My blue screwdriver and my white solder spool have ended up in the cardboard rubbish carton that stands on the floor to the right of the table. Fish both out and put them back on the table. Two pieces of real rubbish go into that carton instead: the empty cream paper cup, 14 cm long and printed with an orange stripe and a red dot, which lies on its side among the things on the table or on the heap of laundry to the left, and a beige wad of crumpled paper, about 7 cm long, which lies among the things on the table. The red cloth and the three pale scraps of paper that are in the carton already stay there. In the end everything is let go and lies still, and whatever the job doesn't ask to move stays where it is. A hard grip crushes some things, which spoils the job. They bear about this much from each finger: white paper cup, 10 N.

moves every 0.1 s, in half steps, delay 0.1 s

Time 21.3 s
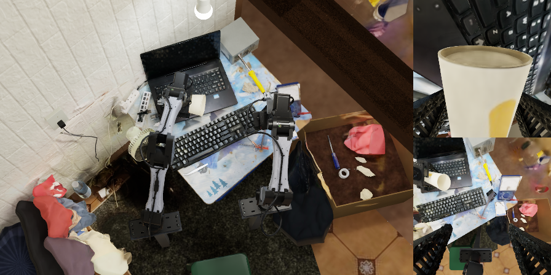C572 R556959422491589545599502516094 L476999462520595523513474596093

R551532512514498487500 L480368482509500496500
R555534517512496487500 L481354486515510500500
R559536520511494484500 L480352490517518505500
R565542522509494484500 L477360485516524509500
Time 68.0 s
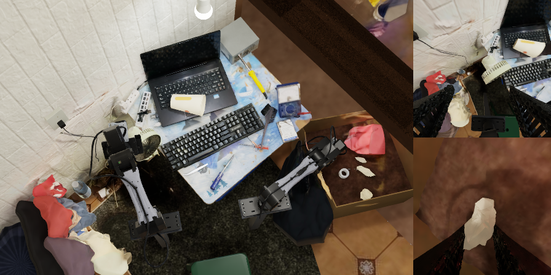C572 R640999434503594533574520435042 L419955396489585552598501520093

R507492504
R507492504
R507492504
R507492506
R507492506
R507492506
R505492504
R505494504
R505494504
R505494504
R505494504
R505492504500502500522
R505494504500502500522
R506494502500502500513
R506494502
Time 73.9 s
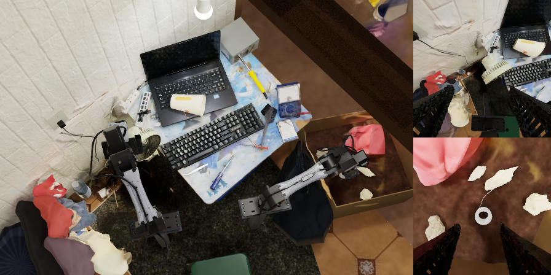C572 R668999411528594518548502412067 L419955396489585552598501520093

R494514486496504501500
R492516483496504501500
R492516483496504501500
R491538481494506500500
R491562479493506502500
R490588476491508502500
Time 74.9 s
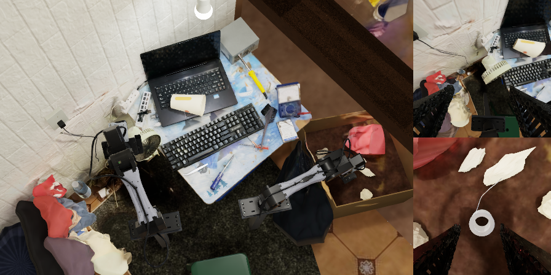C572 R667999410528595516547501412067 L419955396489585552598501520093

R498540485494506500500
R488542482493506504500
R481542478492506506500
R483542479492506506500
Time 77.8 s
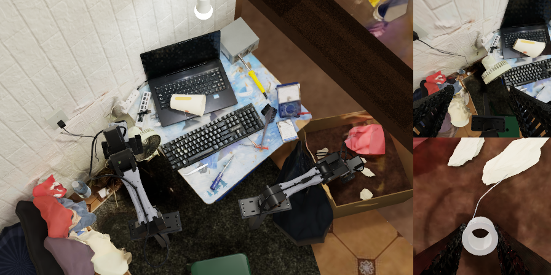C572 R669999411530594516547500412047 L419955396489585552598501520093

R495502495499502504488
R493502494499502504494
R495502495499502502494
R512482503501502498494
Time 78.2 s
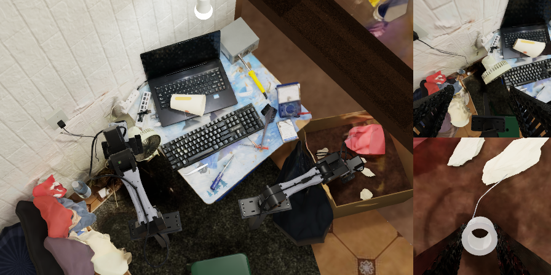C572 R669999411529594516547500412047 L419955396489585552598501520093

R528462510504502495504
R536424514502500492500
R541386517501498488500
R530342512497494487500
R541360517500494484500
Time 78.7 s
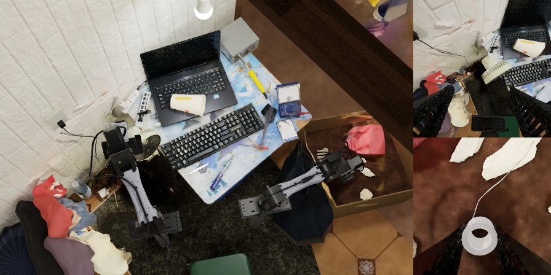C572 R667999409526595514548500412047 L419955396489585552598501520093

R534352513499490481500
R512354501494486484500
R472350482488484492500
R472338482486482490500
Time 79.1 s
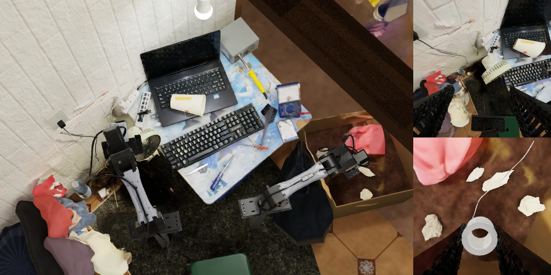C572 R666999409528595514552497415047 L419955396489585552598501520093

R474328489487482486500
R466332489487480488500
R452340485484480489500
R437350481483480495500
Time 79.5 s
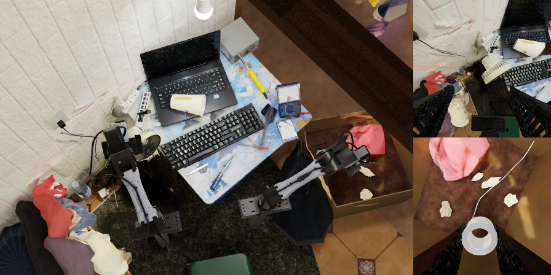C572 R661999407532594513559491420047 L419955396489585552598501520093

R428356474480480499500
R418362475479480500500
R407366475479480500500
R390376476479480502500
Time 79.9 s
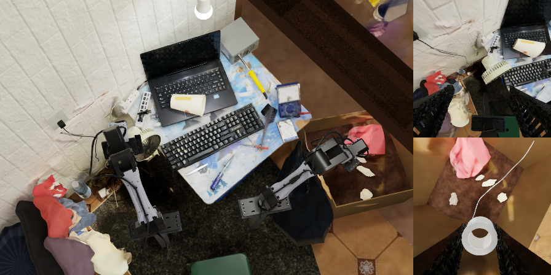C572 R652999405533594511566486426047 L419955396489585552598501520093

R380386477481480503500
R368400480480480505500
R362410483480480505500
R372432483482484505500
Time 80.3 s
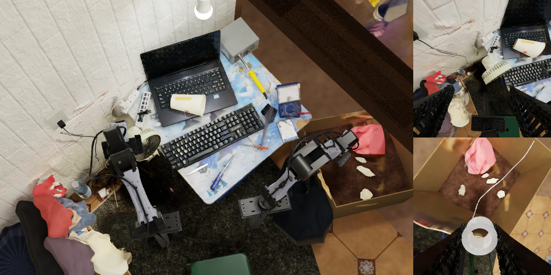C572 R635999407532594511575482436047 L419955396489585552598501520093

R383450480484488506500
R394464477486492505500
R418478473486498505500
R419478478489500503500
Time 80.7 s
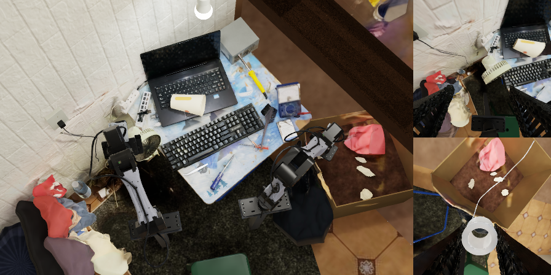C572 R620999408530595511581481445047 L419955396489585552598501520093

R418476482491500502500
R405474484493498502500
R422476481494500500500
R423480479494502500500
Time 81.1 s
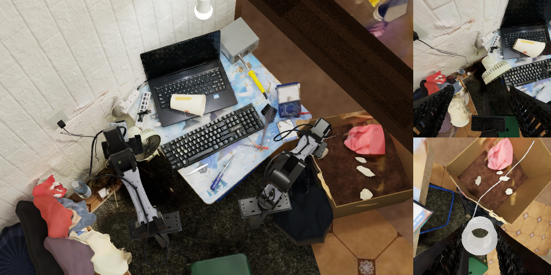C572 R608999411528595512585482450047 L419955396489585552598501520093

R420482476494502500500
R408480479494498500500
R426482475494502500500
R429486472494502500500
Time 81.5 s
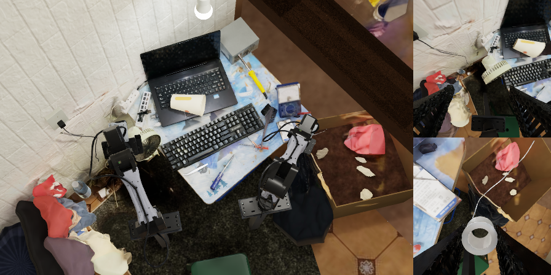C572 R595999413527595515588483455047 L419955396489585552598501520093

R426490467494502500500
R413488468494500498500
R430490466494502498500
R433492465494504498500
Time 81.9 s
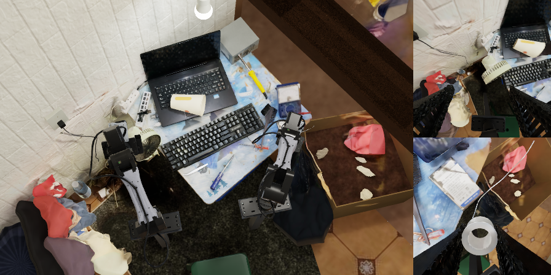C572 R583999414525595518590484460047 L419955396489585552598501520093

R432496461494504498500
R417496461496500499500
R438498460
R443500457497504497500
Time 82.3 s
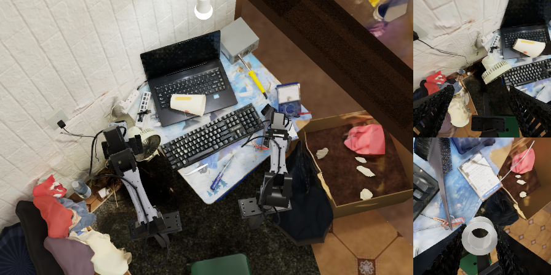C572 R569999413521596520593486465047 L419955396489585552598501520093

R442502455497504495500
R427504455499500496500
R447502459
R452504456499506496500
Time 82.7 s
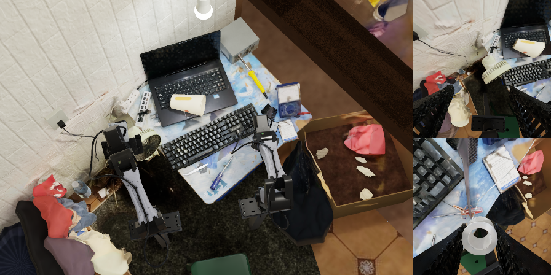C572 R556999411519596522595488471047 L419955396489585552598501520093

R450506455501506496500
R437506451502502499500
R458506457501504496500
R462506456503506497500
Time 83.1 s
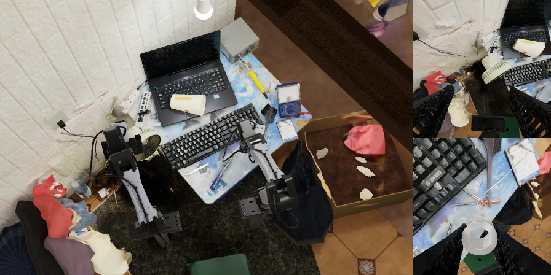C572 R543999408515596525597491476047 L419955396489585552598501520093

R458508455503506497500
R445510452503502497500
R464510459502504494500
R467514460502506494500
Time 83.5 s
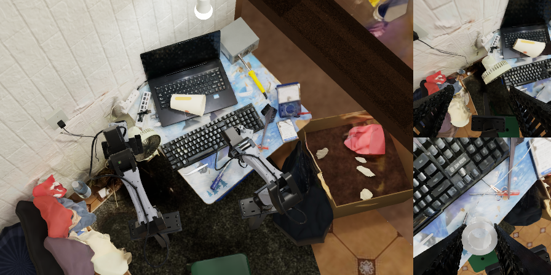C572 R531999403510596527598495481047 L419955396489585552598501520093

R463516461504506495500
R450514457505502495500
R463510467505504495500
R462508471507504498500
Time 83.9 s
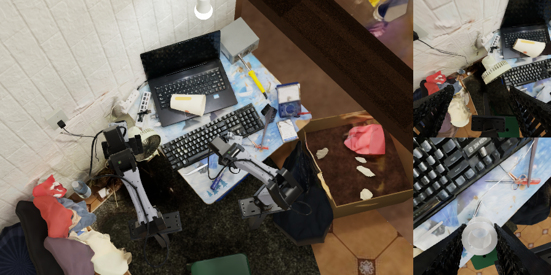C572 R521999396509596527599495486047 L419955396489585552598501520093

R453506475510504501500
R436506470512500503500
R447500481512502503500
R444500485513504506500
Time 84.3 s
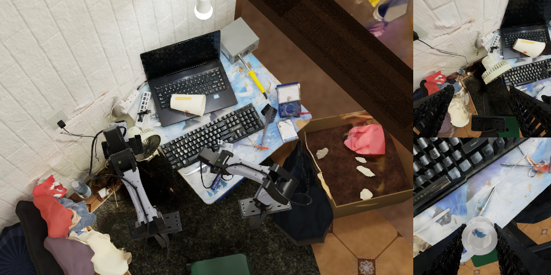C572 R512999389507596527599495491047 L419955396489585552598501520093

R441500482513502506500
R431504473513498506500
R445502481514500504500
R454514487514504504500
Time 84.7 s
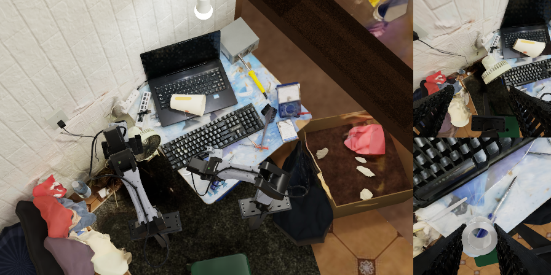C572 R502999383504596528600497496047 L419955396489585552598501520093

R460522493512504503500
R462528494512504503500
R466524495512502503500
R469514500511504505500
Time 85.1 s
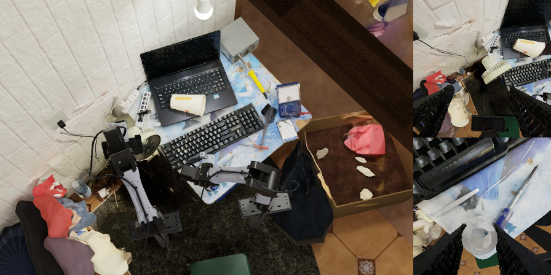C572 R497999380504596529600497497047 L419955396489585552598501520093

R480514505512504503500
R489514509512504503500
R495514509510504501500
R502516509511504499500
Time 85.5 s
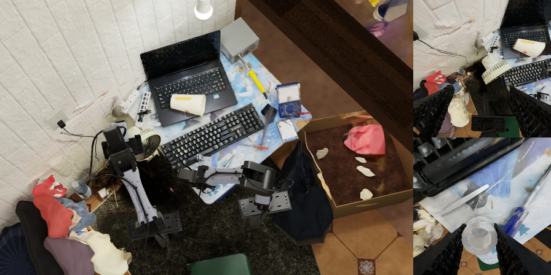C572 R493999380501596529600500497047 L419955396489585552598501520093

R509518507509504496500
R511520505509504496500
R515520506509504496500
R517518505510504494500
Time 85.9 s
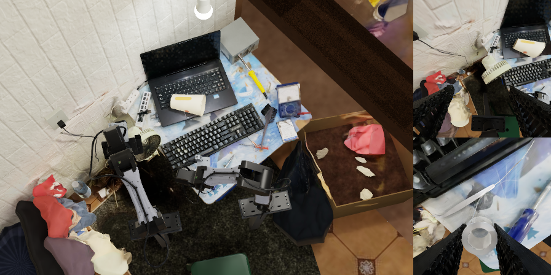C572 R491999380499595530600502496047 L419955396489585552598501520093

R522514504508504492500
R524512504508502492500
R524510504508502492500
R524508504508502492500
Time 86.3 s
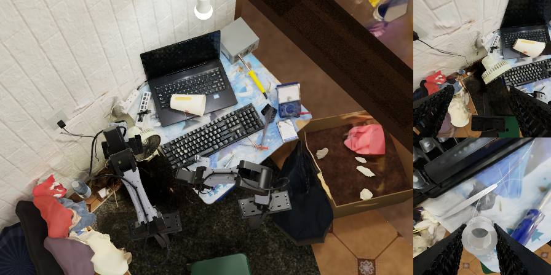C572 R490999380499595530600502496047 L419955396489585552598501520093

R526508505508502492500
R526508505508502492500
R526508505508502492500
R526508505508502492500
R526508505508502492500
R522506504506502493500
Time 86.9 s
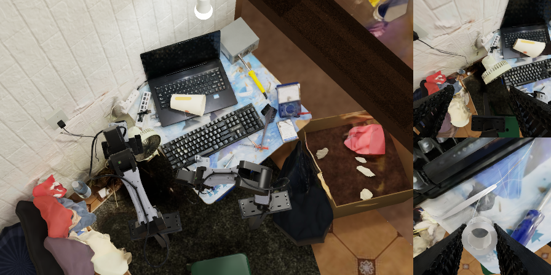C572 R492999380501595532600500496047 L419955396489585552598501520093

R514502502505502495500
R508500502
R506500500
R506500500
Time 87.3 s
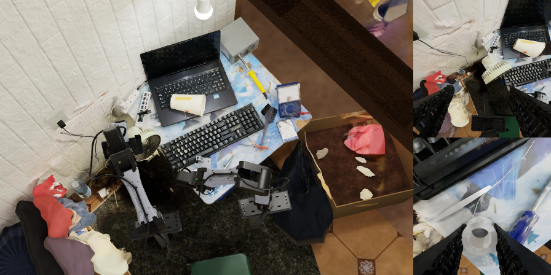C572 R493999381502594533600499496047 L419955396489585552598501520093

R506500500
R506502500
R506502500
R506502500
R504502499
R504500499
R504500499
R504500499
R504500499498502499516
R504500499498502499516
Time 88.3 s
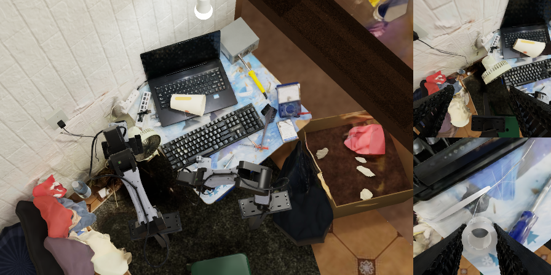C572 R493999381502594534600499496051 L419955396489585552598501520093

R504502499498500499511
R504500499
R504500499
hold
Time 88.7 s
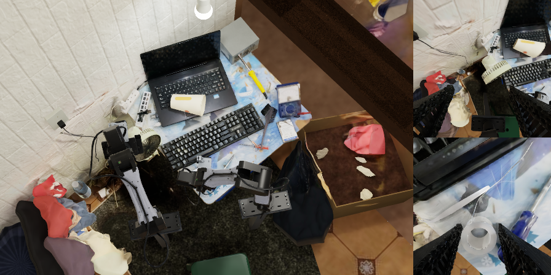C572 R493999381502594534600499495062 L419955396489585552598501520093

R502474499
R502448499498496499500
R501416504497482495500
R493386511495468495500
R483388541494456490500
R488406565492448483500
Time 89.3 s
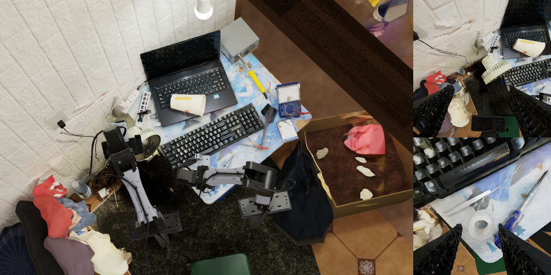C572 R491999383499594534600499505062 L419955396489585552598501520093

R494430575492448477500
R491444570490444476500
R488462553487448478500
R486466552487450480500
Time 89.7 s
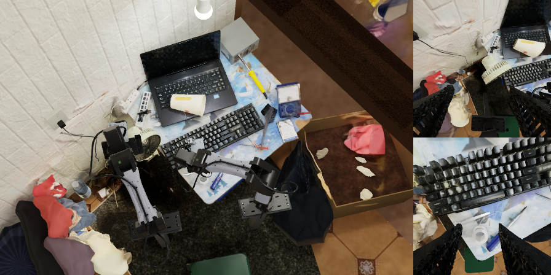C572 R489999397500594534597491524062 L419955396489585552598501520093

R485462556488450482500
R483462553489454487500
R482460559491454489500
R481460561491452489500
